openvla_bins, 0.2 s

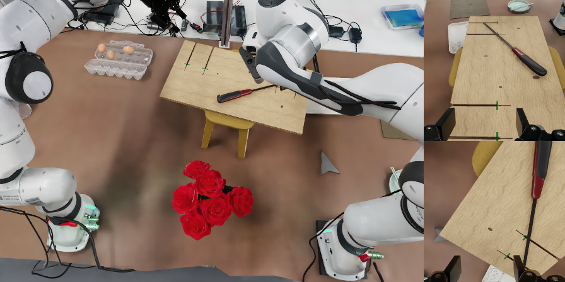R 219 -202 951, 24 33 91, -37 -84 40, 64. L -113 -427 1043, 69 49 53, -28 86 -43, 71. Camera 1196, 2 -44 -90

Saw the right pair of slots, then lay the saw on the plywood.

128 128 128 128 128 128 185 128 128 128 128 128 128 203
